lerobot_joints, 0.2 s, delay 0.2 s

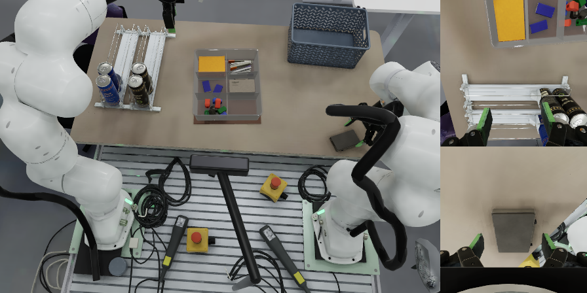R joints -20 -23 -2 -163 20 121 33, 264 -446 33, -16 39 -91, -92 -39 0, 77. L joints -13 2 -9 -101 1 103 64, 533 198 252, 0 0 -100, -100 -7 0, 69. Camera -281 -1 1082, 41 2 -91, 6 -100 1
{"right_j1.pos": -20.4, "right_j2.pos": -23.1, "right_j3.pos": -1.5, "right_j4.pos": -163.1, "right_j5.pos": 19.8, "right_j6.pos": 120.9, "right_j7.pos": 33.4, "right_grip.pos": 88, "left_j1.pos": -13.0, "left_j2.pos": 2.1, "left_j3.pos": -8.9, "left_j4.pos": -100.9, "left_j5.pos": 1.3, "left_j6.pos": 102.7, "left_j7.pos": 64.3, "left_grip.pos": 79}

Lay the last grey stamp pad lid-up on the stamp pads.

{"right_j1.pos": -20.0, "right_j2.pos": -22.1, "right_j3.pos": -1.0, "right_j4.pos": -164.4, "right_j5.pos": 21.0, "right_j6.pos": 123.3, "right_j7.pos": 32.9, "right_grip.pos": 88, "left_j1.pos": -13.1, "left_j2.pos": 2.2, "left_j3.pos": -8.8, "left_j4.pos": -100.9, "left_j5.pos": 1.4, "left_j6.pos": 102.7, "left_j7.pos": 64.3, "left_grip.pos": 78}
